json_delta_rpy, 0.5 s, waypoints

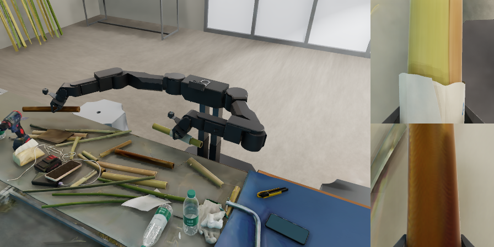R 572 -778 97, 27 -51 -82, -88 -48 1, 36. L 430 3 98, -2 -50 -86, -100 3 0, 40. Base. Camera 1524 688 1059, -71 -41 -56, -50 87 0

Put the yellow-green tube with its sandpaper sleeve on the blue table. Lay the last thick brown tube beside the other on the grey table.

{"right": {"position": {"x": -13.0, "y": 89.3, "z": 27.8}, "rotation": {"roll": 1.3, "pitch": 0.2, "yaw": 22.7}, "grip": 0.16}, "left": {"position": {"x": 26.1, "y": 100.4, "z": 35.9}, "rotation": {"roll": 0.0, "pitch": 0.7, "yaw": 17.5}, "grip": 0.17}}
